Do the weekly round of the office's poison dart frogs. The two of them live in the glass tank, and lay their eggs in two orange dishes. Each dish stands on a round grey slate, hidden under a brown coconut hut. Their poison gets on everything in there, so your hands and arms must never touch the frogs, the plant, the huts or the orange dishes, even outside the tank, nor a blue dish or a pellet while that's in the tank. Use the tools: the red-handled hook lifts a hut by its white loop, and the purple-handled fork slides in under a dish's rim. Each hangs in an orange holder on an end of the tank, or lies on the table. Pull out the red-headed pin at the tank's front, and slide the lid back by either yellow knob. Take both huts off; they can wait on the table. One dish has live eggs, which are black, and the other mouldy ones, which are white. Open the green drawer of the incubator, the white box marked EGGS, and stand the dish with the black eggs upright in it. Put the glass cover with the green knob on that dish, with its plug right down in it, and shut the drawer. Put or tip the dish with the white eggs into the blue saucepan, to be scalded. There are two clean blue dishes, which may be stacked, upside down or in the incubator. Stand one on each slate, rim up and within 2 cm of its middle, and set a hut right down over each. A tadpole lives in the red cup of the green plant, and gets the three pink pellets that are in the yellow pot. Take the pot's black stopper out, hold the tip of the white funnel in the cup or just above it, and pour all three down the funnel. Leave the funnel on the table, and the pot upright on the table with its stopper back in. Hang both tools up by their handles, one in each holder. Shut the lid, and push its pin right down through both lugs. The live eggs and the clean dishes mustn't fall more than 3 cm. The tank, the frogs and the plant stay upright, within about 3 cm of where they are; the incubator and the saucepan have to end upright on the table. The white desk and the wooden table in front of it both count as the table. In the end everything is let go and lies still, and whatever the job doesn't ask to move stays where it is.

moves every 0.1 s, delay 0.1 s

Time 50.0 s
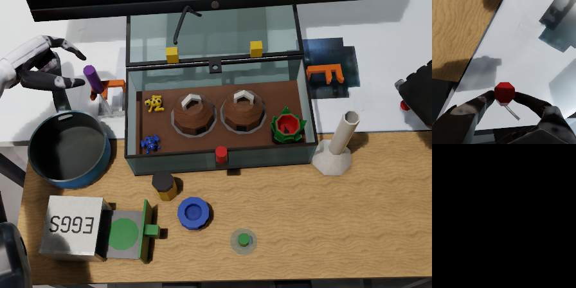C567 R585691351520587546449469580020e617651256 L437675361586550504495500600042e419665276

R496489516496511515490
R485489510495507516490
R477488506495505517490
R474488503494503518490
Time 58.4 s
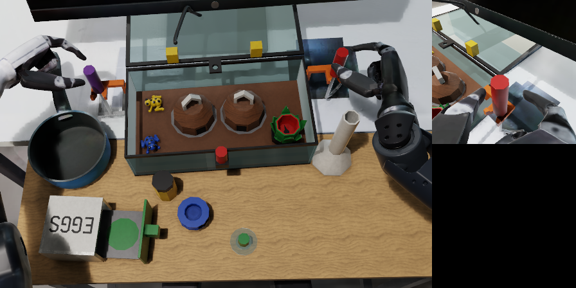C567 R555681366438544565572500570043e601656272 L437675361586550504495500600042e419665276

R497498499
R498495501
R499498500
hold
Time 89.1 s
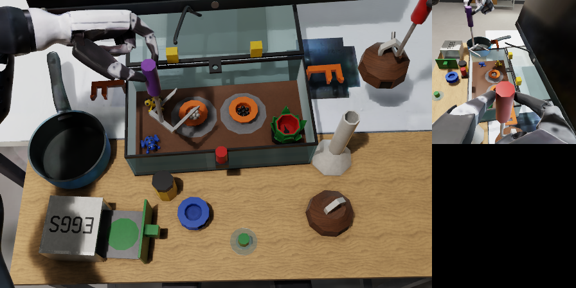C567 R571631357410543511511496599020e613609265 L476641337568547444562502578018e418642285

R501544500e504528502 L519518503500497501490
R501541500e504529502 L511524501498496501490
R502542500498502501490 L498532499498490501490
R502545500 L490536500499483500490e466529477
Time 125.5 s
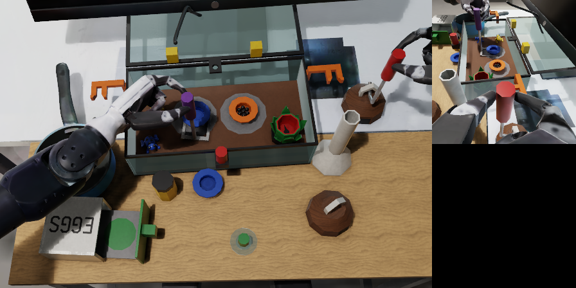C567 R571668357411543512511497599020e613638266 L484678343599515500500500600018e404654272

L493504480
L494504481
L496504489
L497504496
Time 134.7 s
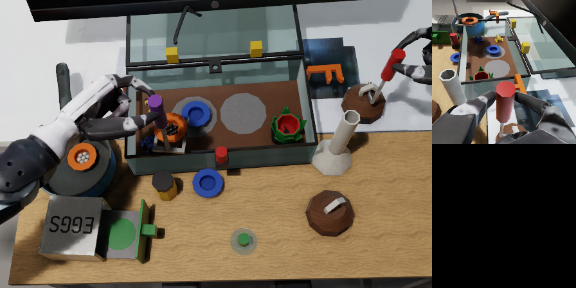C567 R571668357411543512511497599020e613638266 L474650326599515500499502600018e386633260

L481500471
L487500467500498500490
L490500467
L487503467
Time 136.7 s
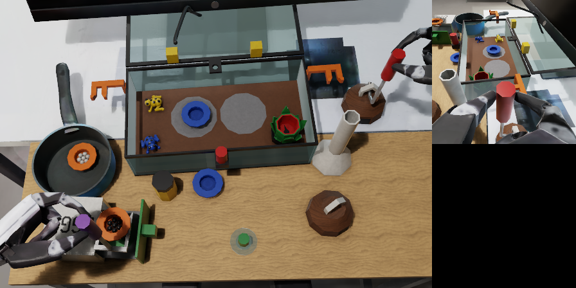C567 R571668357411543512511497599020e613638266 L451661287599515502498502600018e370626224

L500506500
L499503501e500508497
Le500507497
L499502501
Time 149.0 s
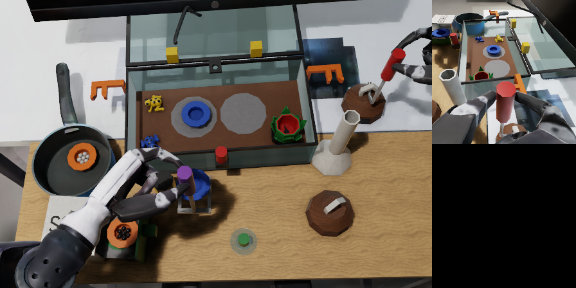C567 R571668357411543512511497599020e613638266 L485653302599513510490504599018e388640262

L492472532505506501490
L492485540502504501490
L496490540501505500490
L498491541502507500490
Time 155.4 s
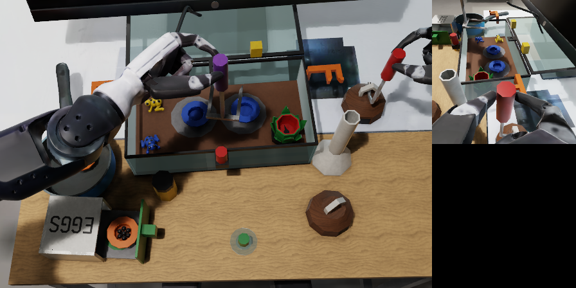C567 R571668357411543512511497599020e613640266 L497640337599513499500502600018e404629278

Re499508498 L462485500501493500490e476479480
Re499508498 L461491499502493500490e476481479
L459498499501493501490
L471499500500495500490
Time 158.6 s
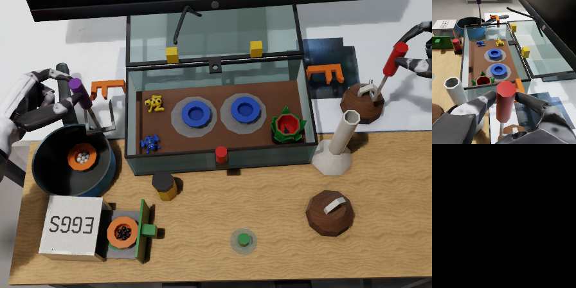C567 R571663357410543511512499599020e613643265 L440665345593514533467502594018e383639255

R501487501 L502500509
R500488501 L501503507
R500489500 L502502507
R500489500 L502501508
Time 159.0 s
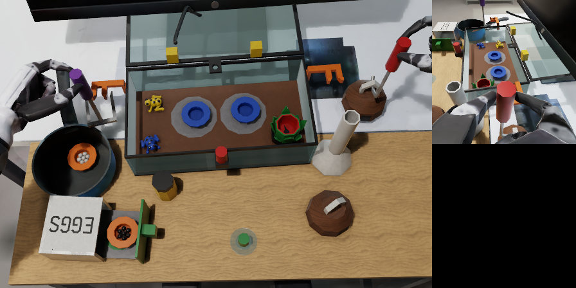C567 R571660357410543511512499599020e614641265 L440665349593513533466503594018e385641257

R501490500 L502500506
R501493500 L503499503
R501495501 L503498501
R501496501 L502498500
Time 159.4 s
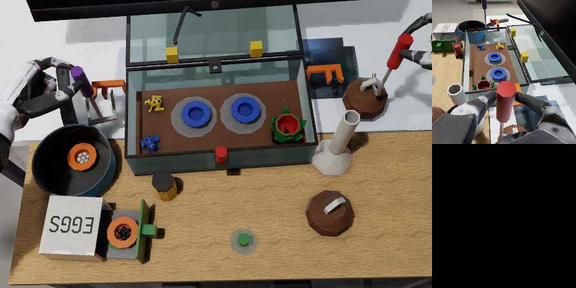C567 R571658357410543511512499599020e614640265 L440666351593514533466503594018e386642258

R500496500 L502498500
R500496500 L502498500
R501497501 L501498501
R501498501 L501499500
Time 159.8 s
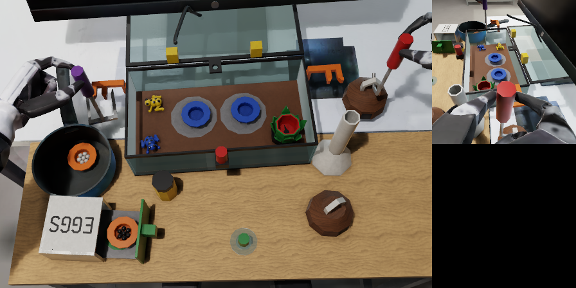C567 R571658357410543511511498599020e614640265 L440666351594514533467503594018e386642258

hold
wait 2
R500486500
R500472500500499500490
R500460500 L500500506501500499490
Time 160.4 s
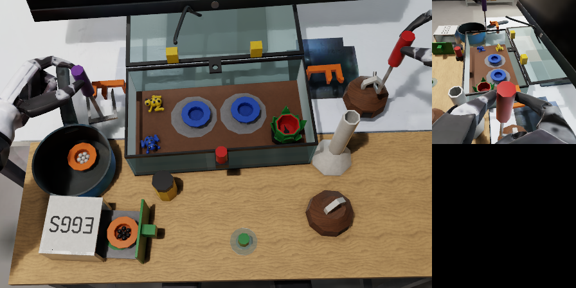C567 R571655357410543511512499599020e614638265 L440665351594514533467503594018e386642258

R500456500 L499501512
R500464500 L500501513501500500490
R499464500502498500490 L501500508
R498463500 L501499504
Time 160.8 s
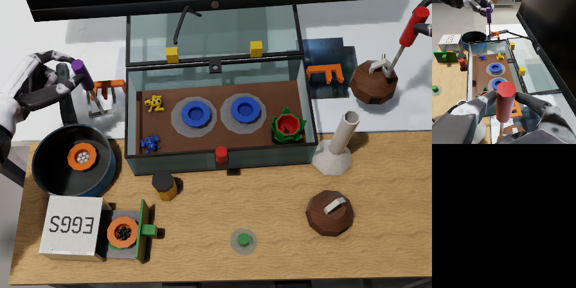C567 R571641357410542510510499599020e615631266 L440666354594513533467502594018e388643260

R498467501 Le502507500
R486473500501497499490 L500500508e506509504
R474478498500495499490 L499502515
R472482498500495500490 L499505515
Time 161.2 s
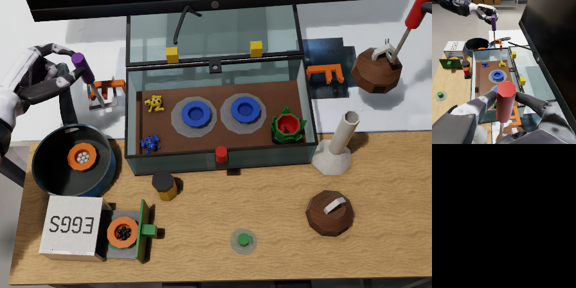C567 R569630357410543508508498600020e613626267 L440665357594513532467500595018e389645261

R466490498501494500490 L500502511
R462497498501494500490e491490509 L501500509
R466500498500495500490e492490508 L500500507
R467500498500494498490 L501500503
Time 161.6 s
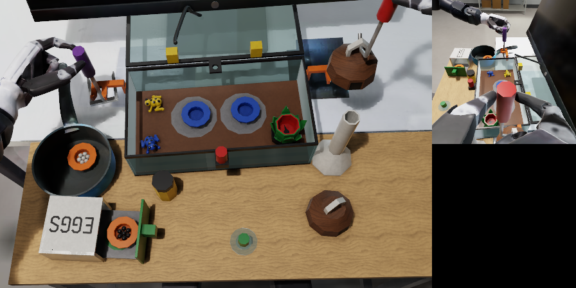C567 R556627356409542502501499600020e610623270 L440666361594513533467501594018e392646264

R464498498501494499490
R468499499501495500490
R464502497500494500490 L500505500
R462502498500494499490e485493512 L500509500
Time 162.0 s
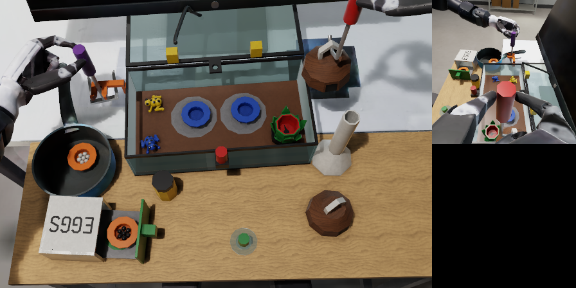C567 R545626355409542496494498600020e606621274 L440666361594513533467501594018e393647265

R466502498501495499490e487491510 L500511499
R465499497501495499490 L500522499e506518498
R462498497501494500490 L499532499e509526498
R466499498501494500490 L499533500
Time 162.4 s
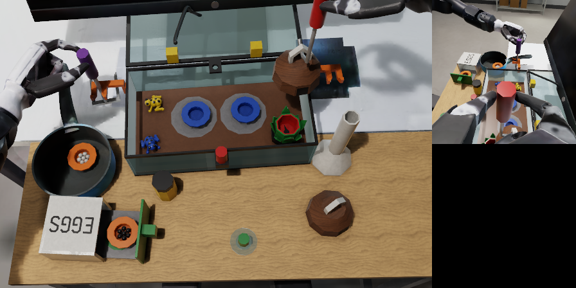C567 R531626354410543490487497599020e601619278 L440671361594513531468499595018e394651265

R464501498500494500490 L499528500
R462502498500494499490e478492513 L500523499
R467501498500495499490e481491511 L500518499
R465499497501495499490 L500511499
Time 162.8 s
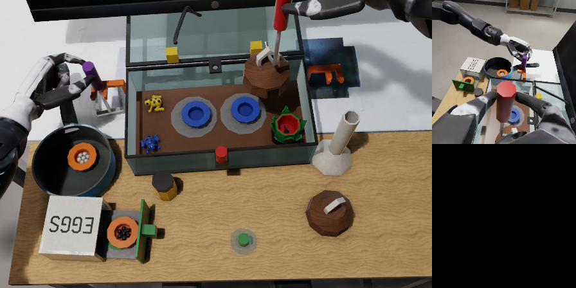C567 R519627353411543483481498598020e595619282 L440679361594513532467500594018e397656265

R462497497501494500490 L499506500
R466499497501494500490 L499504500e502509497
R463501496501494500490 L499504500499500500530e502510497
R460502496501493500490 L499504500498499499530
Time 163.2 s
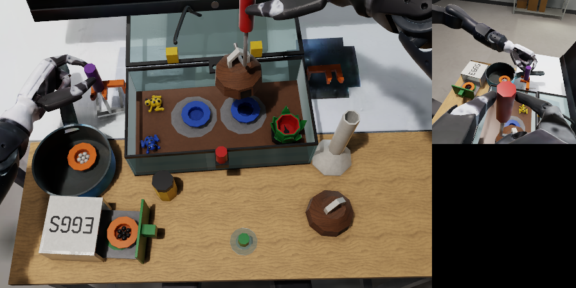C567 R507626353412543478475497597020e587617286 L440680361594513532468500595019e398658265

R465502496500494500490e474493510 L499504499499499500520
R466511496500494500490e475498509 L500503499499500500506
R467518497501494499490
R473518499500496499490
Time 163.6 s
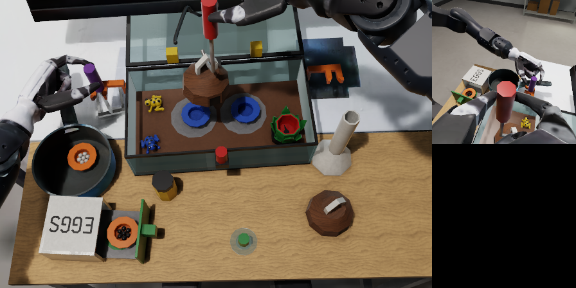C567 R495628352414542472467497594020e578617290 L440681361594513532467501595038e398659264

R482527498500497499490
R490536499 Le502507497
R496536500499499500490 Le502508497
R499534500 L496495499
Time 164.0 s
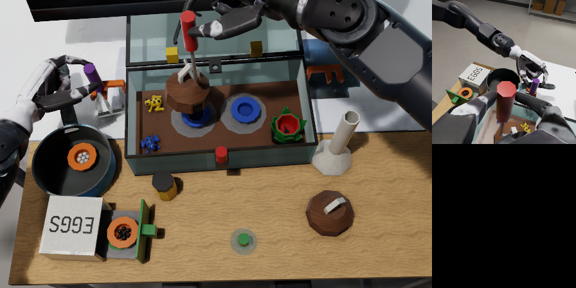C567 R489637351415543469464496593020e573622292 L440681361594513532467501594038e398660264

R500530500 L493492498
R499526500500499500490 L492490498
R499523500 L490489499
R499515499 L493492500
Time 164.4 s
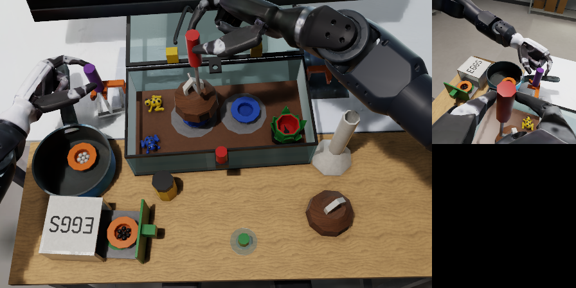C567 R489647351415542468463496593020e573628292 L438679360594513532468502595038e397660263

R499512499 L495493499
R499511500 L495493499
R499512500 L494492499
R499512499 L493493499e498503496
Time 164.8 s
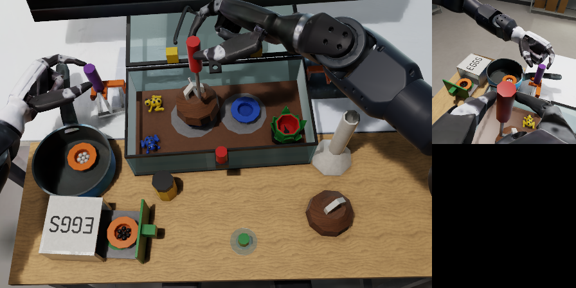C567 R489650351415542468463496593020e572630292 L437678360594513532468502595038e396659262

R499512499 L494493499e498503496
R499511500 L494493499
R499510500 L496497498
R499507500 L496497499
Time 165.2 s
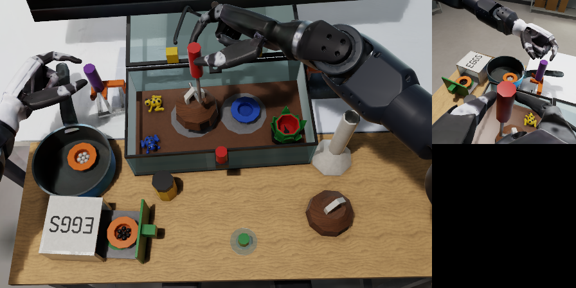C567 R489654351415542468463497593020e572632292 L436676360594512532468502595038e395659262

R499504499 L497497500
R499502499 L498498500
R499502500 L497498500
R499503500 L498499500
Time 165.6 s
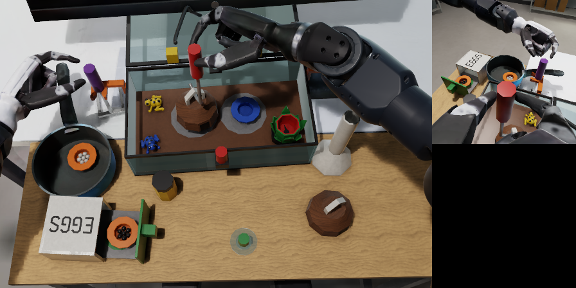C567 R489654351415542468463497593020e572633292 L435675360594512532467502595038e395659261

R499502500
R499502499
hold
hold
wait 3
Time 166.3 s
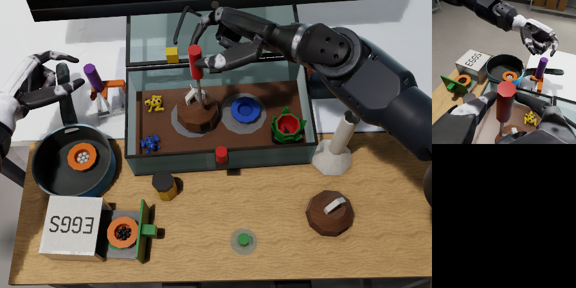C567 R489655351415543468463497593020e572633292 L435675360594512532468501595038e395659261

R499503497502500500490
R499506493504500500490
R500505493503499500490
R502504496
R502505499
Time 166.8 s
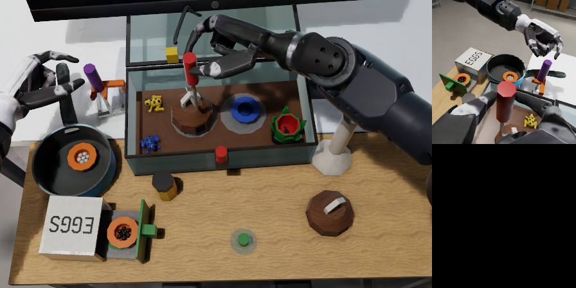C567 R487656349416544469462493592020e573634291 L435675360594512532468501595038e395659261

R501506501
R501514501
R500521500
R500522500
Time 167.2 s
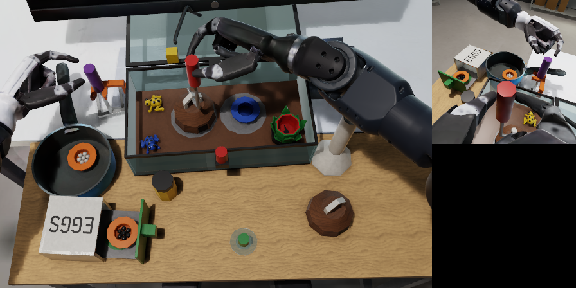C567 R488659349416544469462492592020e573636291 L435675360594512532468501595038e395659261

R500518499
R500510500e499512498
R500505500e500509498
R502502498
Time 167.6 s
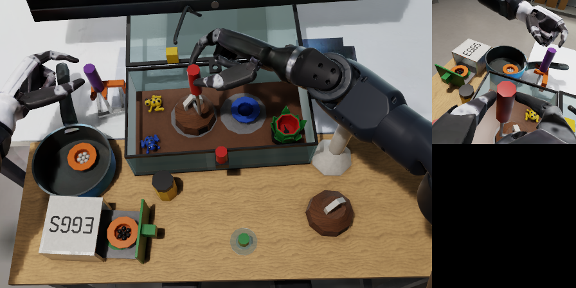C567 R488664349416544470462492592020e573640291 L435675360594512532468501595038e395659261

R504503496
R508503490
R511502485
R510502489
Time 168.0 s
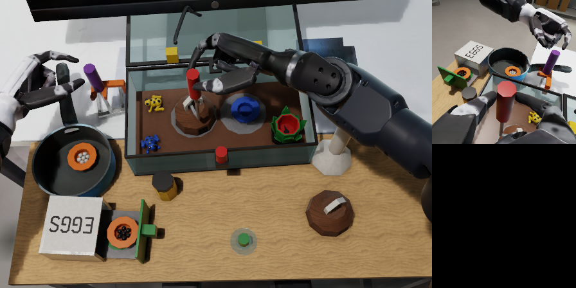C567 R488664346416543469462492592020e575641290 L435675360594512532468501595038e395659261

R510503492
R508502491
R506502494
R505502499
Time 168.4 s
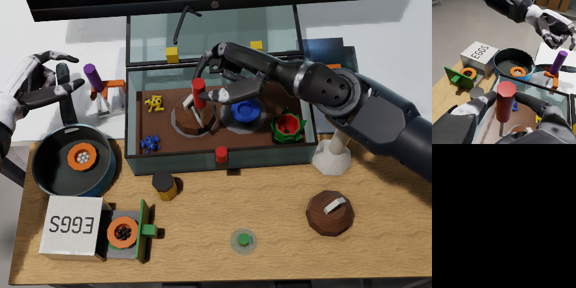C567 R490664342415543469462492592020e580641288 L435675360594512532468501595038e395659261

R505493498
R505483494
R505486496
R503490500
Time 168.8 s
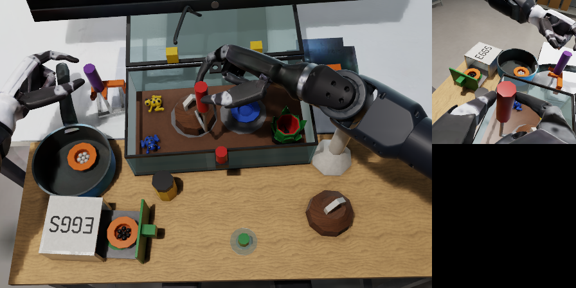C567 R491662340416544468462493592020e582639288 L435675360594512532468501595038e395659261

R502498502
Re501504499
hold
hold
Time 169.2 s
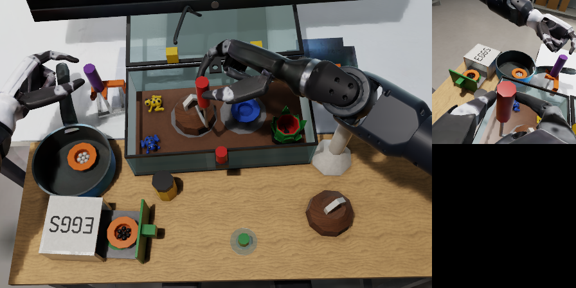C567 R492660341415544470463492592020e583638287 L435675360594512532468501595038e395659261

R501502499
hold
hold
hold
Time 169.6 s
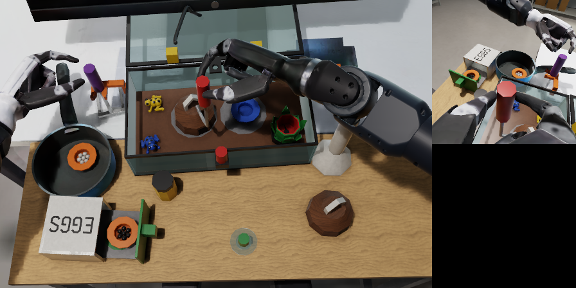C567 R492660341415544470463492592020e583638287 L435675360594512532468501595038e395659261

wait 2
R500486500
R500473499
R502454498
R505442498
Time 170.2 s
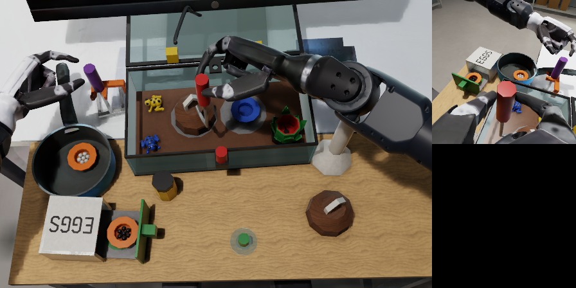C567 R492653340416544468463495593020e585634287 L435675360594512532468501595038e395659261

R515453491
R525469485
R529482484501500501490
R532492484
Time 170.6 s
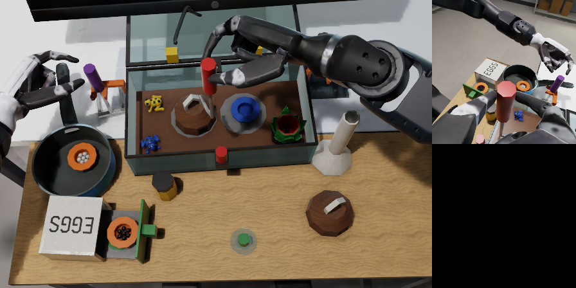C567 R497640335416544468461493592020e591627285 L435675360594512532468501595038e395659261

R533497481
R534499479500500500490e533491477
R535499480e532490475
R536499480
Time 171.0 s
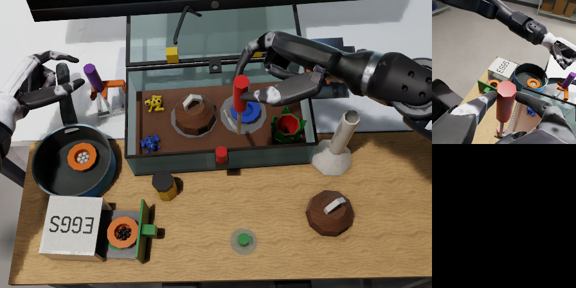C567 R508639326416543466459493591020e602625277 L435675360594512532468501595038e395659261

R535499480501501500490
R535500480
R535500479500500500490
R534500478
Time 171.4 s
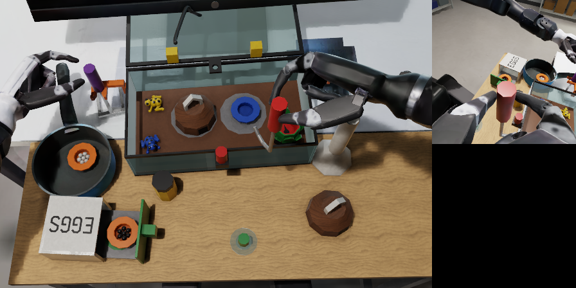C567 R520639317417544466459492591020e613622267 L435675360594512532468501595038e395659261

R534499479
R534499478
R534500479
R534500479500501500490
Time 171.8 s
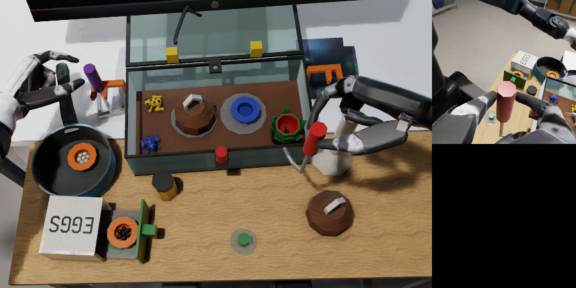C567 R531639308417544465458492590020e622620256 L435675360594512532468501595038e395659261

R534500478
R534500478500500500490
R534503479
R534505479
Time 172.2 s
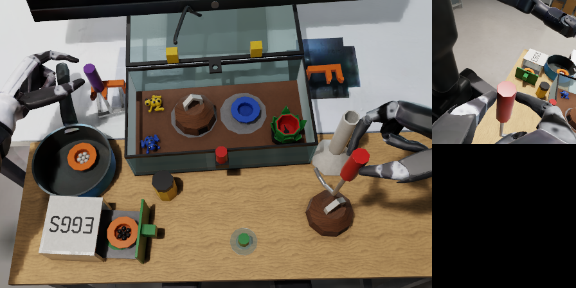C567 R543639299418544464456492590020e628617244 L435675360594512532468501595038e395659261

R533506479
R526519484e508504476
R519531490e506514486
R514537492497501501490
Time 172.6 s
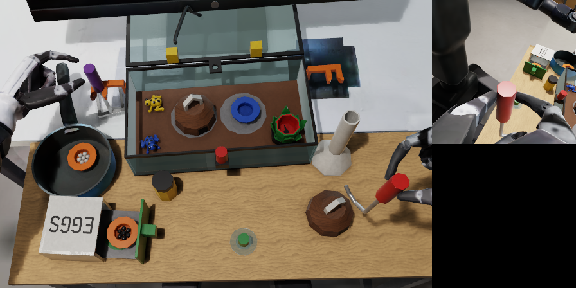C567 R553642292418545465456490589020e631616234 L435675360594512532468501595038e395659261

R508539495496501501490
R503535499
R500528500
R500523500e501525500
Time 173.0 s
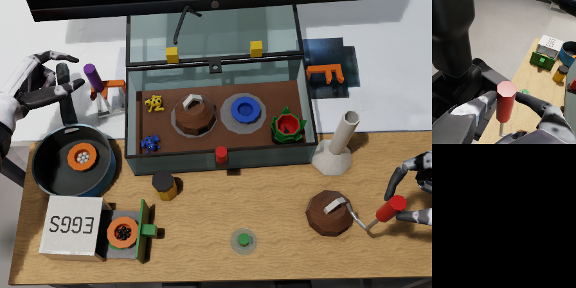C567 R556655290418545464456492590020e632622233 L435675360594512532468501595038e395659261

R500514501e501524498
R500514499
R500516498
R500513500
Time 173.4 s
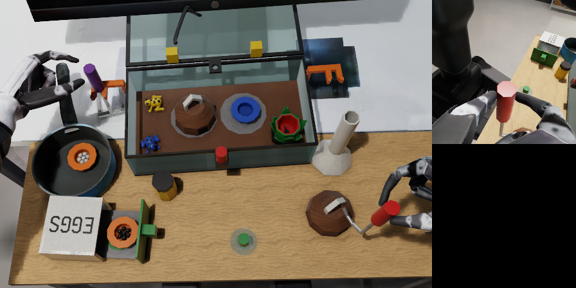C567 R556661290418544464457492590020e632628233 L435675360594512532468501595039e395659261

R500509501e499519498
R500508501e499521496
R500510499
R500512498
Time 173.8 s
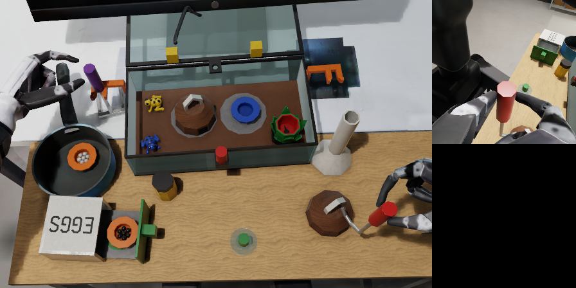C567 R556664290418544464457491590020e632634232 L435675360594512532468501595039e395659261

R500508499500499500490
R500503501e499513498
Re499511497
hold
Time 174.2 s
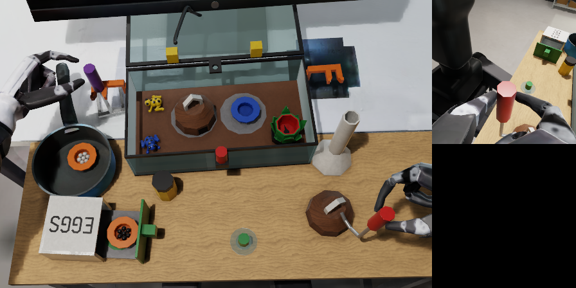C567 R556666290418545464456492589020e632637232 L435675360594512532468501595039e395659261

R500502499
hold
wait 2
R499503506498500501490
R498507512496500501490
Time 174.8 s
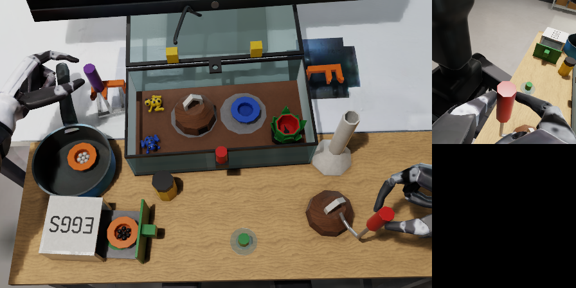C567 R556667290418544463456492589020e631638231 L435675360594512532468501595039e395659261

R497504510497500501490
R497499505e497511503
R495498507e496514504
R493499511
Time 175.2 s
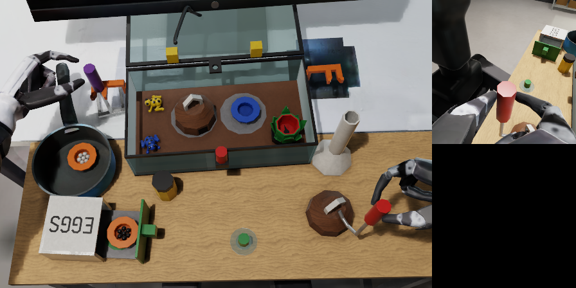C567 R556668293418543462456495590020e630642234 L435675360594512532468501595039e395659261

R490499513
R490495515
R491494513e492515511
R493494510e493515508
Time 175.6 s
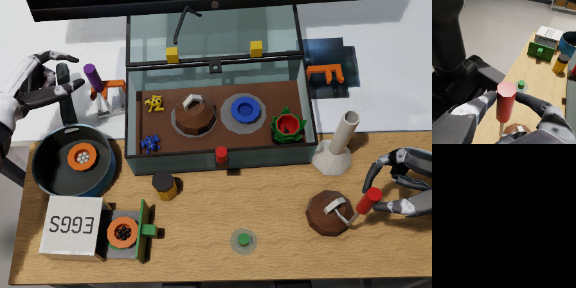C567 R553668298418542462456496590020e628646238 L435675360594512532468501595039e395659261

R495496505
R498500501
R500496500
R500493499
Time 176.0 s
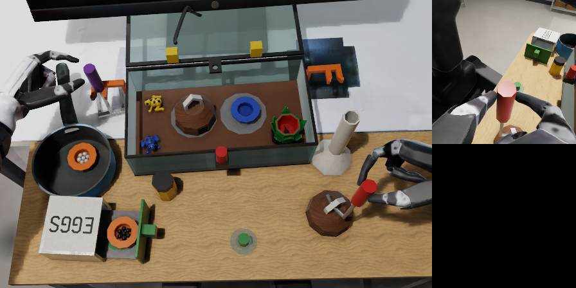C567 R551667300418542462456495590020e627649239 L435675360594512532468501595039e395659261

R500488499
R500483500
R501476500e502493500
R500472500e502491501
